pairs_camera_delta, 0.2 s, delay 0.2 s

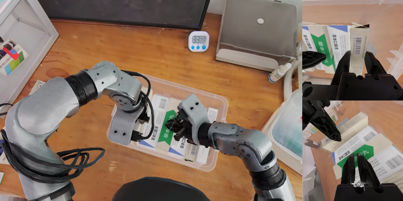R 49 62 623, -69 -12 72, 67 -47 57, 6. L -41 50 630, 5 42 91, -95 -26 17, 29. Camera 722, 0 -33 -94

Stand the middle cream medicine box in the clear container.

R: position x=+1 y=+2 z=+1 rotation rx=-0.8 ry=+0.7 rz=-0.2 grip=-1 | L: position x=+3 y=+2 z=+9 rotation rx=+1.0 ry=+0.1 rz=+0.0 grip=-29
